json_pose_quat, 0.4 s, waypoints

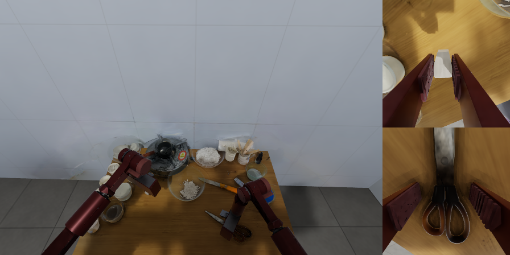R 468 -172 16, 0 0 -100, 83 -55 0, 57. L 590 198 107, 9 -8 -99, -53 -85 2, 19. Base. Camera 181 -1 892, 73 0 -69, 0 -100 0
{"right": {"position": [0.468, -0.172, 0.016], "rotation": [0.000, 0.881, 0.474, 0.002], "gripper": 0.057}, "left": {"position": [0.590, 0.198, 0.107], "rotation": [0.025, 0.960, -0.275, 0.055], "gripper": 0.019}, "base": [0.000, 0.000, 0.000]}

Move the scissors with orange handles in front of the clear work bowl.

{"right": {"position": [0.470, -0.174, 0.012], "rotation": [0.001, 0.878, 0.478, -0.002], "gripper": 0.001}, "left": {"position": [0.622, 0.095, 0.120], "rotation": [0.056, 0.929, -0.341, 0.135], "gripper": 0.000}, "base": [0.000, 0.000, -0.001]}
